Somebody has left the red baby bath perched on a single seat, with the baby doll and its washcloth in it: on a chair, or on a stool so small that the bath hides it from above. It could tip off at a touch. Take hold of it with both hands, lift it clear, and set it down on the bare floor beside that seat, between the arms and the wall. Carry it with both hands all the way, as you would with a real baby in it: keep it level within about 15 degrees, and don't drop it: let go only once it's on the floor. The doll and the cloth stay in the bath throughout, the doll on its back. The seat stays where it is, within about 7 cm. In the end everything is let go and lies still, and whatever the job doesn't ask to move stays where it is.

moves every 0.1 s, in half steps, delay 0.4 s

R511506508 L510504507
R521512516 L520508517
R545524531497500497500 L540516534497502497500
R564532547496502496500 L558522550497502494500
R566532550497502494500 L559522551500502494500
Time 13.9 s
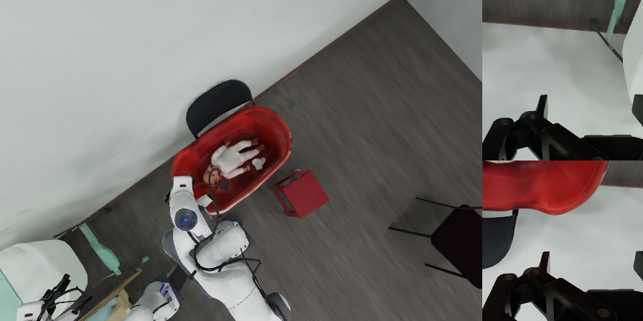C583 R427746250467588535424498435089e515701130 L303745144470588537425503433088e412701040

R569536555497502494500 L565526554500502492478
R572538558499502493500 L568528557500502492478
R578540564497502492500 L572530561500502492478
R559530551499502493500 L555522550501500493494
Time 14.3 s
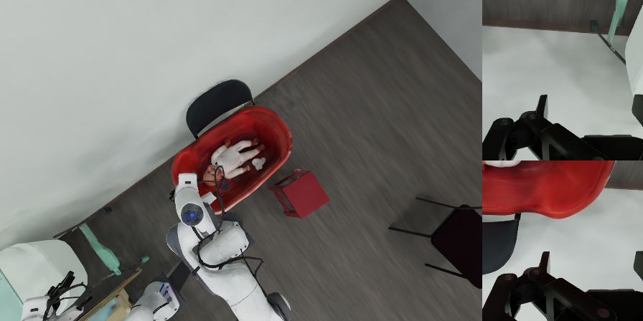C583 R433749253467589532424495435089e515700130 L308748148471589535425501434088e411700040

R561530552499502493500 L555524550501500493500
R565528557497502492500 L557526554501500493500
R578532564497502492500 L565530562503502492500
R564524555497502492500 L552526552501502493500
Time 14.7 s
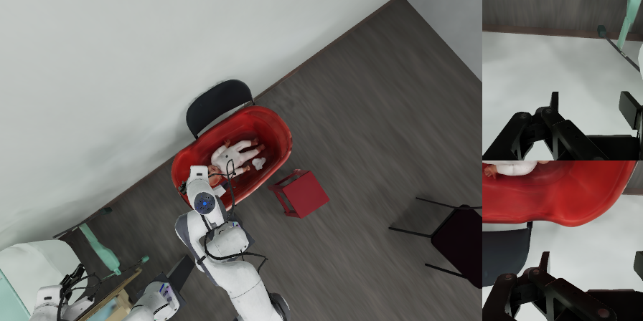C583 R441754259468590530424495435089e513698132 L316751154473590534424502435066e410700040

R566526558497502492500 L554528554501502493500
R568530559499500490500 L558530555503500492500
R579534565499500490500 L565532562501500490500
R565528554499502490500 L554526551501500493500
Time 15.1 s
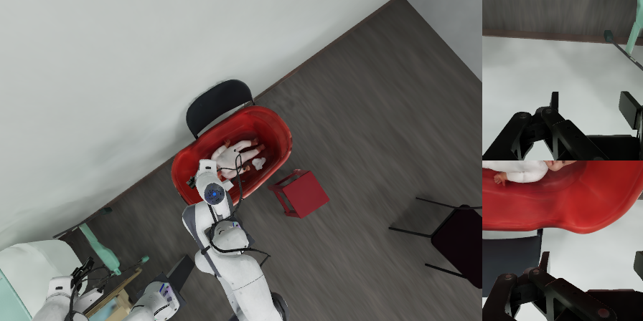C583 R449759265469591529424494436089e512695135 L323754160475591533424503435066e408698040

R569530555496502490500 L555528552501502493500
R571532557497502489500 L558528555503502492500
R581536564497502489500 L568532562501502490500
R565528554499500490500 L554524551500500492500
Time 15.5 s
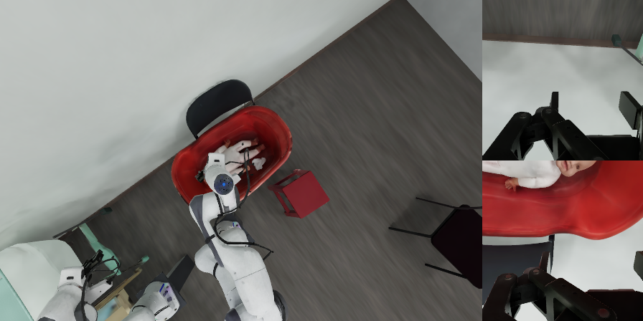C583 R457764271471592527423494436089e510691140 L331758167478592532423504436066e405695042

R566530555496500490500 L557526554500500492500
R568532557496500490500 L558528558501502490500
R572536564496500490500 L568532565501502490500
R555528552497500492500 L557524554500502492500
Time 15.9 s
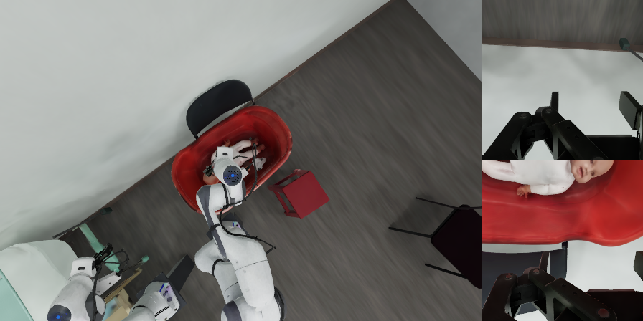C583 R466769277472593525423494437089e508687146 L338763173480593532423505437066e402692045

R555530555496500490500 L558528555499500490500
R558532558494500492500 L561528558500500489500
R565538565494500492500 L569534564500500489500
R552528555496500493500 L557528554501500490500
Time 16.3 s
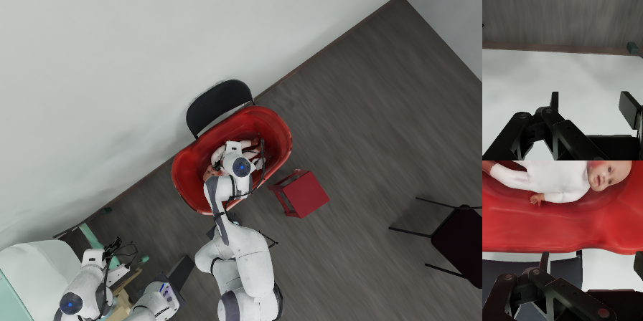C583 R476774283475594524422495438089e506683154 L345767179482593531422505438066e399688050

R551530557496500496500 L559530554500502489500
R551532559496500496500 L562532557500502489500
R561538564496500496500 L571538562500502489500
R549530555496502496500 L558530552499500490500
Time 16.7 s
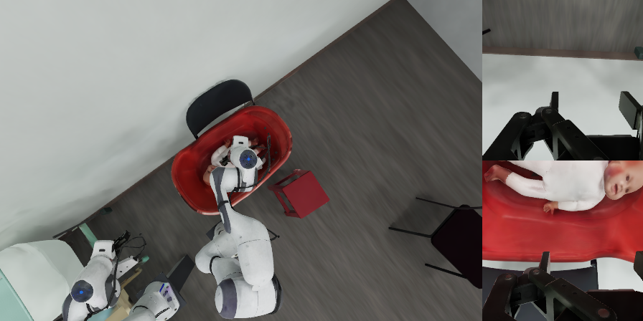C583 R485779288478595521422496438089e504680162 L353772185484594529422506438066e397684056

R554530557496502493500 L559534554500500489500
R555532561494502492500 L562536557499500487500
R565538565494500492500 L568540562499500487500
R555530555496500490500 L557532551500500489500
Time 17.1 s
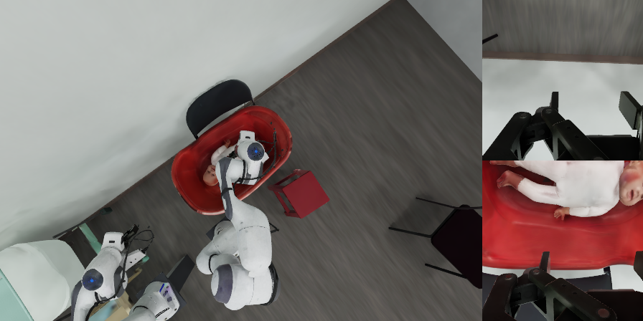C583 R493784294479596519422495438088e500678172 L360777192487595529421507439066e394680063

R559528554494500486500 L558536552499500490500
R541516544496502487500 L538524538500500492500
R552524547493500487500 L542530545500500492500
R564532552492500486500 L548534551499500493500
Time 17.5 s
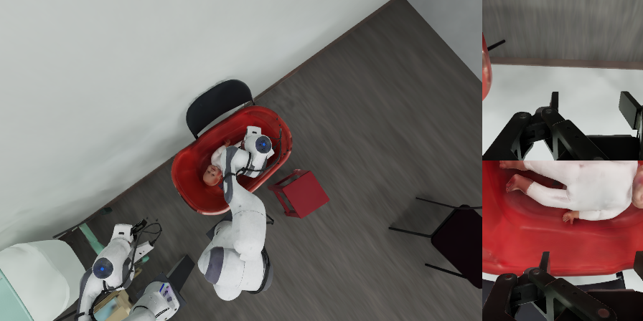C583 R502791301478596517422493438088e491677186 L369783199491596527420509440066e390677073

R555530541492500489500 L540528545
R565542542489500489500 L542536551499500496500
R564546547492502492500 L542542557499500496500
R569546555492502494500 L548550562497500494500
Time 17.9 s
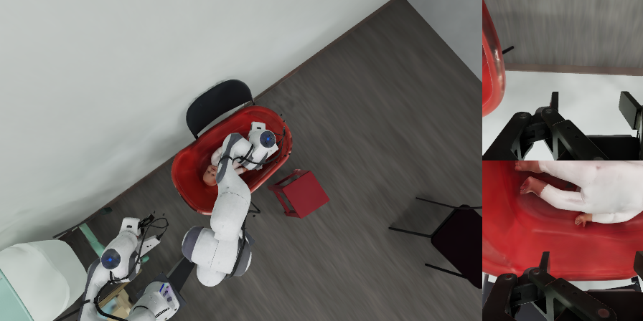C583 R506793306481597517421495439088e477678198 L375787203494596526420511441066e388675081

R554534545494500497500 L538540552499500493500
R557536548494500497500 L544544555499500493500
R557540554494500497500 L544546558499502493500
R561542558494500497500 L551550559499502493500
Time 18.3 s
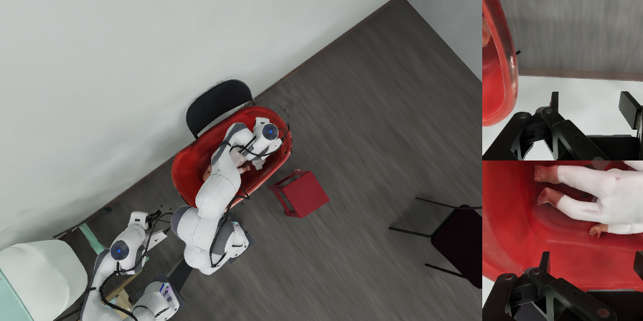C583 R515799311486598513420497439088e465684213 L382792208497597525420512441066e385675090

R549536550 L544540552499502493500
R548536545494500500500 L540540548499500493500
R540532542494500500500 L534534545
R535526541 L532530541500500494500
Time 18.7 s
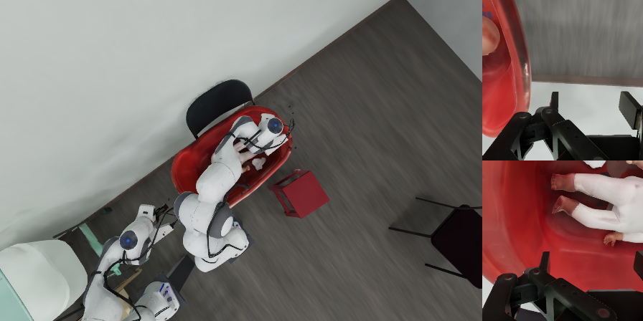C583 R523805316489599510420497440088e465691224 L389799214499597523420513442066e379675101

R532522538 L531526537
R527520535499500501500 L531522531
R521514530 L525516525
R516510527 L521512521
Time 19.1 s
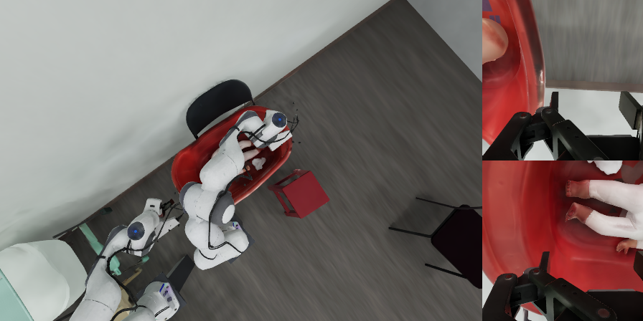C583 R530810321491599507420497440088e466698232 L394805220502598521420514442066e373678112

R514510525 L516510521501500499500
R513508524 L514510520
R514510523500502503500 L514512520
R514510523 L514512520
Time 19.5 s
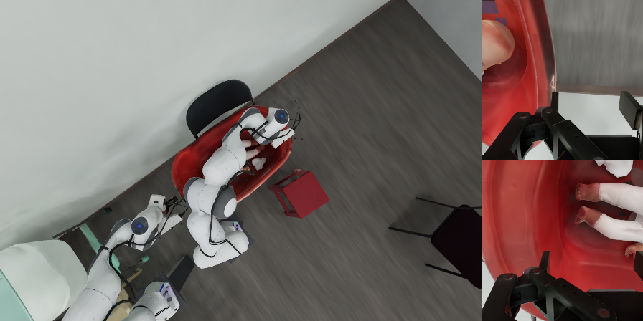C583 R534813324493600505420497440088e468703237 L398809223504598520420516442066e370680118

R511508520 L511510517
R506504517 L508506514
R501502516 L506502511
R500500514 L503500511
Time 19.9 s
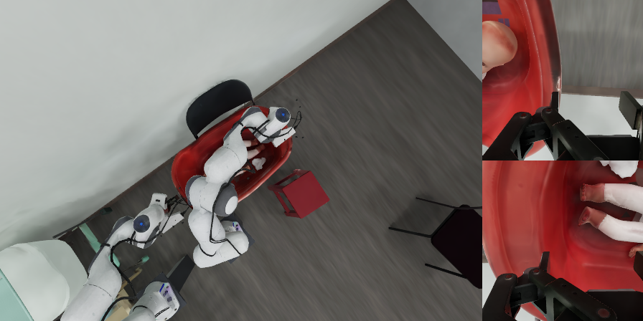C583 R536815325493600504420497440088e469705239 L400811225505598520420516442066e369681121

R500498514 L501498510
R500498514 L503498508
R503500511 L503500506
R503500508
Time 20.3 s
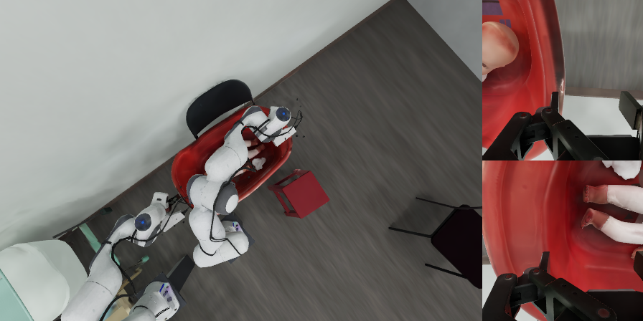C583 R537815326493600504420497440088e470706240 L400811225505598520420516442066e368682122

R501502504
hold
hold
hold
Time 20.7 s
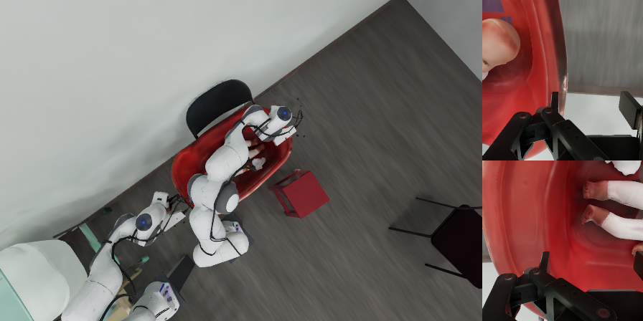C583 R537815327492600505419496441088e470706240 L401811226505598521420516442066e368682123

hold
hold
hold
hold
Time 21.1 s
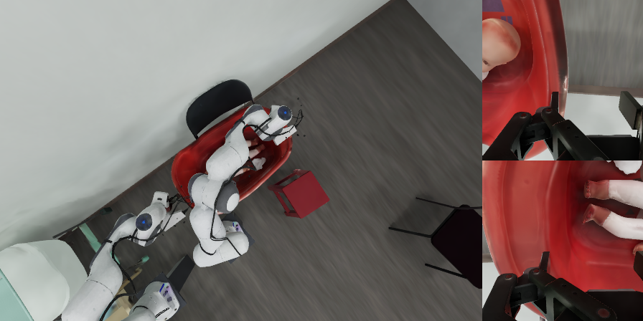C583 R537815328491600505419496441088e471707241 L401811227505598521420516442066e368683123

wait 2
R507500504 L504500501
R516500510 L507502504499502499500
R537504525 L517504511
R555510538 L525510517
R573520551496498499500 L534516523496502493500
R583528558492498497500 L537524525493500490500
R575532555490498496500 L530524524492500492500
R573542557487500493500 L528536523487500487500
R572552555486502492500 L528546520484500484500
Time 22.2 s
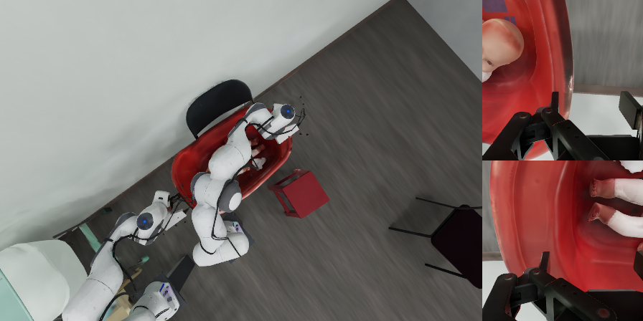C583 R541815331491599506419496441088e474710242 L403811228505597522420517443066e368683125

R562548551486502492500 L525544517484500484500
R552556538487502490500 L523554511487502487500
R542556528489502492500 L518556507490504490500
R533552518492502492500 L514554503492504494500
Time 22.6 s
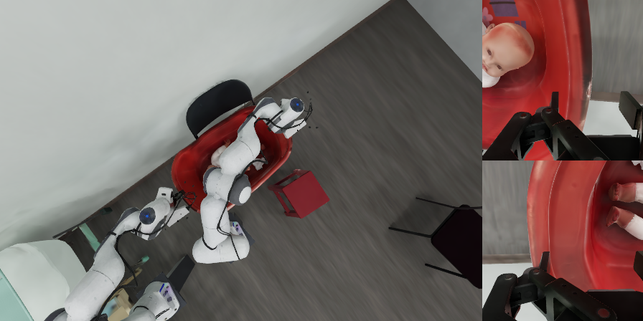C583 R552819339491600502420494440088e485722248 L408816232511598519421520442066e365688131

R524540513493502493500 L511542503494504494500
R520530509493502493500 L507534504497506497500
R516522504494504494500 L504526504
R514518503496504493500 L501522504
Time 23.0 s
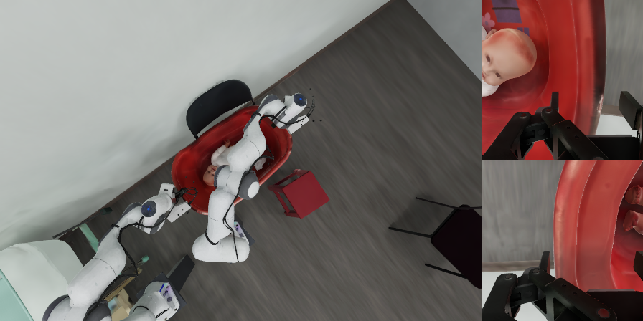C583 R557826343491600499420492440088e492733251 L410823233515598515423521440066e363692138

R514516500496504493500 L501520504
R514510500496504493500 L501514504
R514512500496504493500 L503514503
R516514501497504492500 L503514503
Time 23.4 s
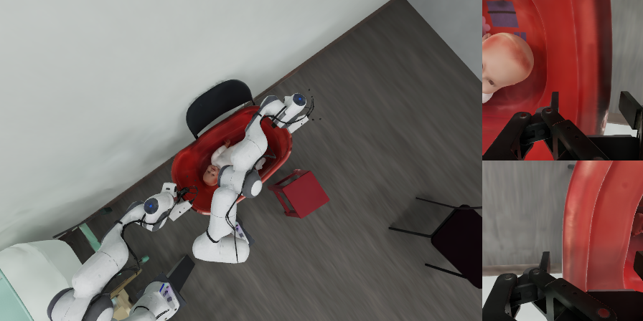C583 R558832344491600498420492440088e495739252 L411829233516598512423520439066e363696142

R516516501497504492500 L501516501
R516512501497504492500 L500514503
R517508503499504493500 L500508503
R517504503499504493500 L501504504
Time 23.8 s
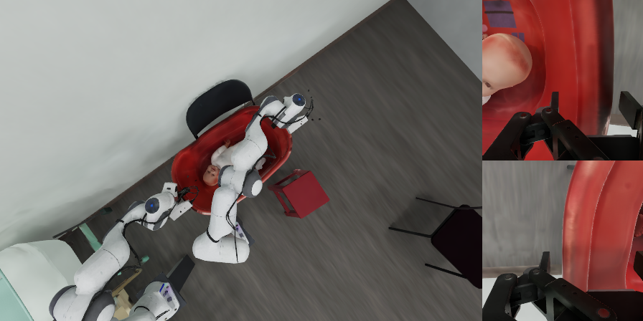C583 R558834344491600497420491440088e496740252 L411832233516598512423520440066e363698143

R518502504499504493500
R518500504499504493500
R518500504497504492500
R514502503499502493500
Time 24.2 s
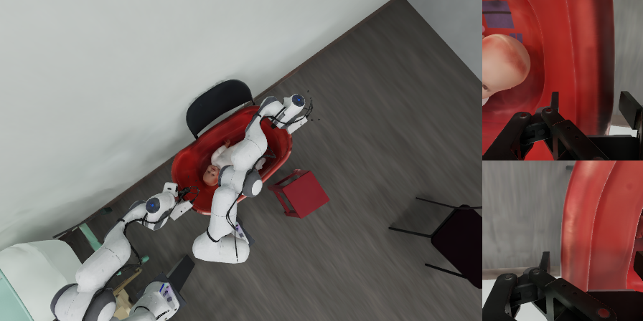C583 R558836344491600497420491440088e496741253 L411834233516598512422520440066e363698144

R510502501499500493500
R506502500
hold
hold
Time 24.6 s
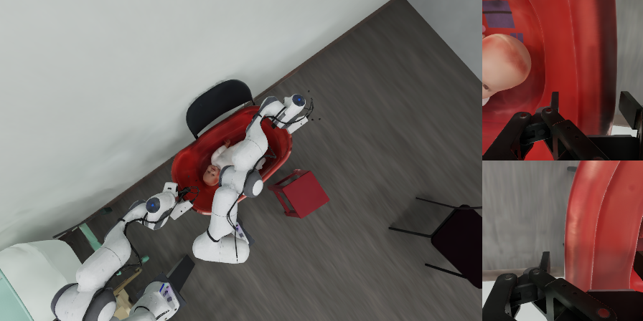C583 R559835344492600497419492441088e497741252 L411834234517598512422521441066e363699144

hold
hold
L501498499501498499460
L501498499501498499460
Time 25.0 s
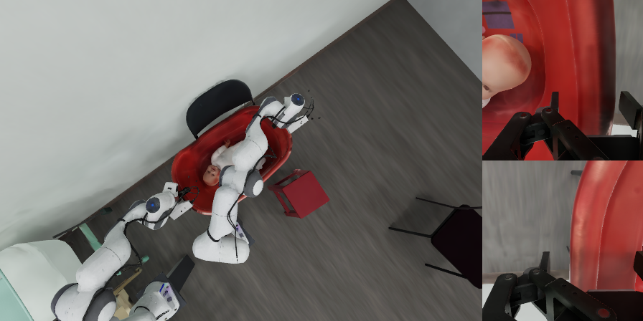C583 R560836344495600496419494441088e497742252 L411834234516598512421521442066e363699144

L500500497500498500460
L499500496499498499460
L500500494499498499466
L500500494499498499469
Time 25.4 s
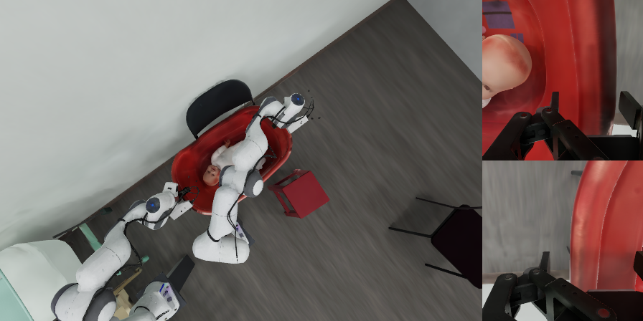C583 R560836344495600496419494441088e497742252 L411833234517598513421521442049e363699144

L500500494499498499469
L500500494499498499469
L500500494
L500500494
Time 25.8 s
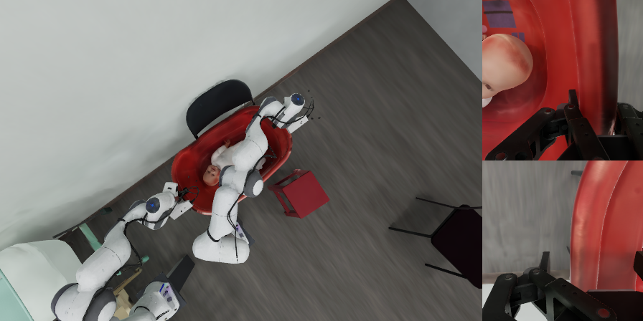C583 R560836344495600496419494441088e497742252 L411833234517598513421521442031e363699144

L500500494
L500500494
R493500493499500504500 L493500487
R484500487494500508500 L484500479
R473502476490500513500 L473498465
R465500470489500517500 L465498456
R467498476489500517500 L459496450
R469496480491500517500 L453494445496494501490
R473494484493500516500 L449492441494494503490
R479492487494500514500 L445490439493494504490
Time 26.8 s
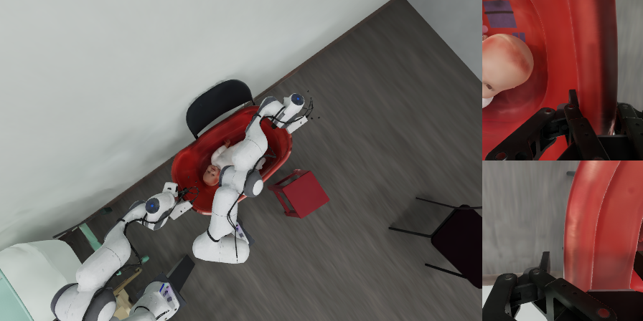C583 R558836343492600494420490441088e497742252 L411834234518597514421523443030e363699144

R480492489494500514500 L443488438493494504490
R480492489494500514500 L442486439493494504490
R482492490494500514500 L441484441494494506490
R483492491496500513500 L441482441493494507490
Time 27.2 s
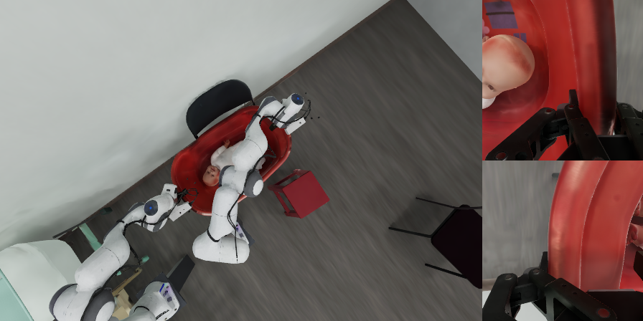C583 R554837339487599489421483442089e497742252 L410835233519597515422525443030e361698144

R487492496497500511500 L443482443493494507490
R490494499497500508500 L448480448493494507490
R494494500499500507500 L451480453494494506490
R496494501 L453480456494494506490
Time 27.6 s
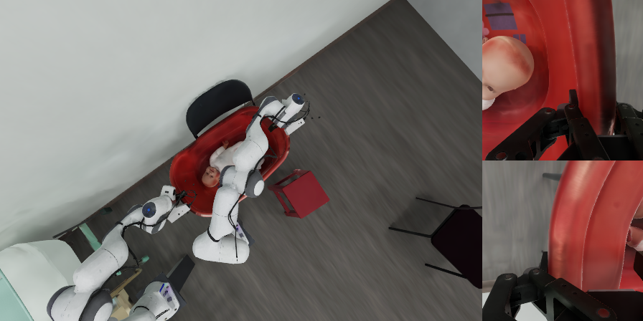C583 R552837337483598486422478442089e498742252 L409835230520597515422525443030e360698143

R497494503 L455482458494494506490
R497496503 L456480459494494506490
R500496503 L456480459494494506490
L456480459494494506490
